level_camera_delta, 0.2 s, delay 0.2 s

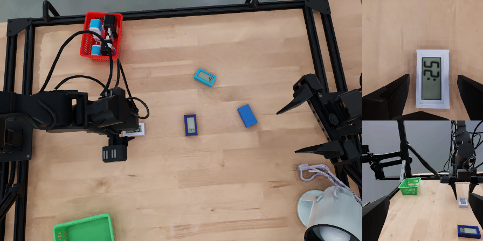R 221 502 88, -94 -2 -33, -33 8 94, 80. L -142 693 126, 42 91 3, 8 0 -100, 47. Camera 722, 0 98 21, 100 0 0

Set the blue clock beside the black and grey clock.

R500500500500500500500 L500477500500500500532
